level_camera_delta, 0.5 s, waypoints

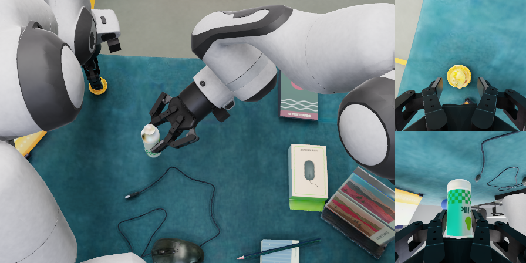R -96 899 403, -74 47 -48, 54 -1 -84, 36. L -254 949 599, 0 100 -1, 30 -1 -95, 54. Camera 1017, 0 91 42, 100 0 0

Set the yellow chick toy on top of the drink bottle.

R500500500500500500464 L499547502500500500522
